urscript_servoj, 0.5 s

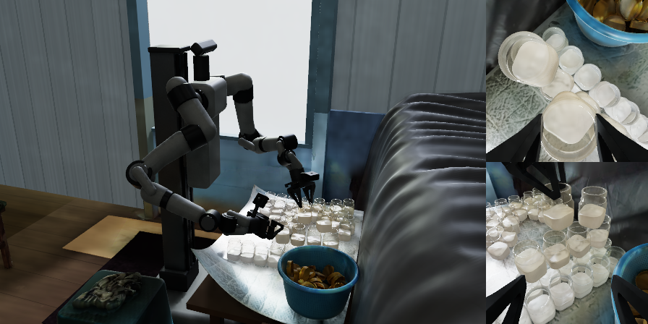R joints 51 47 23 -126 26 -11 -52, 355 -193 233, 56 79 -27, 82 -58 0, 74. L joints -3 19 -40 -124 11 78 -4, 445 -34 249, 35 -37 -86, -73 -69 0, 44. Torso joints 480. Base. Camera 619 -1582 978, -25 91 -34, 97 26 0
servoj([0.8839, 0.8282, 0.4042, -2.1907, 0.4455, -0.1922, -0.9142]) # right
rq_move(44) # right
servoj([-0.0531, 0.3380, -0.6952, -2.1611, 0.1855, 1.3565, -0.0618]) # left
rq_move(129) # left
set_torso([0.480])
set_base([0.000, 0.000, 0.0000])

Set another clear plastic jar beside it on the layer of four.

rq_move(46) # right
servoj([-0.1095, 0.3240, -0.7353, -2.0692, 0.2403, 1.2849, -0.0459]) # left
rq_move(147) # left
set_base([0.000, 0.000, -0.0007])
